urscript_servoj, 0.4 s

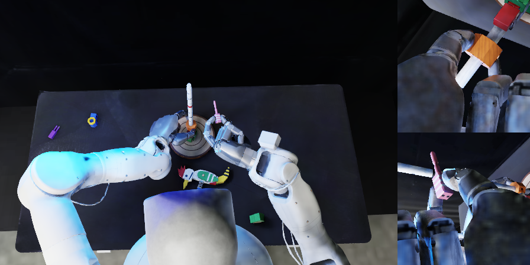R joints 16 -29 74 122 136 -34 26, 460 -57 325, 96 26 -3, 23 -90 -37, 10, tips -42 -85 197, -41 -103 197, -26 -75 100, -5 -78 94, 13 -85 83. L joints 100 -28 -44 92 -37 -48 -15, 524 23 116, 27 -65 -71, 92 40 -2, 31, tips -43 77 196, -45 118 198, -25 76 99, -4 79 94, 15 84 84. Camera 67 -8 1231, 36 0 -93, -1 -100 -1
servoj([0.2879, -0.5011, 1.2894, 2.1348, 2.3659, -0.5988, 0.4472]) # right
rq_move(228) # right
set_thumb([-0.042, -0.085, 0.197]) # right
set_index([-0.041, -0.103, 0.197]) # right
set_middle([-0.026, -0.075, 0.100]) # right
set_ring([-0.005, -0.078, 0.094]) # right
set_little([0.013, -0.085, 0.083]) # right
servoj([1.7404, -0.4856, -0.7747, 1.6057, -0.6379, -0.8386, -0.2571]) # left
rq_move(173) # left
set_thumb([-0.043, 0.077, 0.196]) # left
set_index([-0.045, 0.118, 0.198]) # left
set_middle([-0.025, 0.076, 0.099]) # left
set_ring([-0.004, 0.079, 0.094]) # left
set_little([0.015, 0.084, 0.084]) # left

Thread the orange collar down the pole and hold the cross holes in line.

servoj([0.3130, -0.5952, 1.2308, 2.0773, 2.2020, -0.6948, 0.3209]) # right
rq_move(255) # right
rq_move(255) # left
set_thumb([-0.044, 0.077, 0.196]) # left
